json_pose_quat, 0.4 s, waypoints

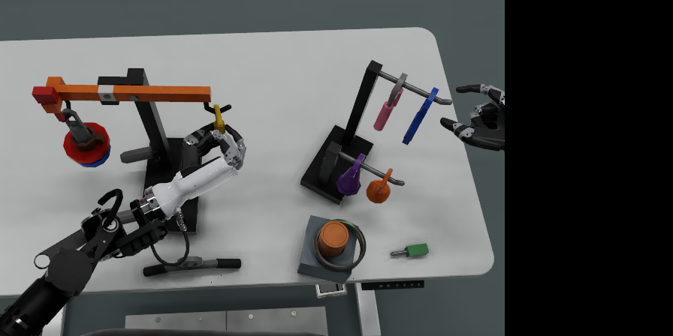R 471 -390 265, 57 79 21, 82 -58 -2, 61, tips -69 103 189, -73 183 203, -73 119 151, -92 124 140, -112 128 130. L 490 -23 213, 95 -24 -18, -22 -97 10, 15, tips 49 118 184, 52 170 195, 53 127 144, 74 131 135, 95 135 126. Camera 82 -48 894, 44 -3 -90, -7 -100 0
{"right": {"position": [0.471, -0.390, 0.265], "rotation": [0.363, -0.562, -0.281, -0.688], "gripper": 0.061, "thumb": [-0.069, 0.103, 0.189], "index": [-0.073, 0.183, 0.203], "middle": [-0.073, 0.119, 0.151], "ring": [-0.092, 0.124, 0.140], "little": [-0.112, 0.128, 0.130]}, "left": {"position": [0.490, -0.023, 0.213], "rotation": [0.110, 0.767, -0.056, 0.630], "gripper": 0.015, "thumb": [0.049, 0.118, 0.184], "index": [0.052, 0.170, 0.195], "middle": [0.053, 0.127, 0.144], "ring": [0.074, 0.131, 0.135], "little": [0.095, 0.135, 0.126]}}

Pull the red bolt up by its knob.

{"right": {"rotation": [0.362, -0.564, -0.278, -0.688], "gripper": 0.067, "thumb": [-0.068, 0.104, 0.189], "index": [-0.073, 0.182, 0.204]}, "left": {"position": [0.491, -0.022, 0.213], "rotation": [0.109, 0.767, -0.063, 0.629], "gripper": 0.038, "thumb": [0.049, 0.114, 0.185], "index": [0.052, 0.180, 0.195]}}
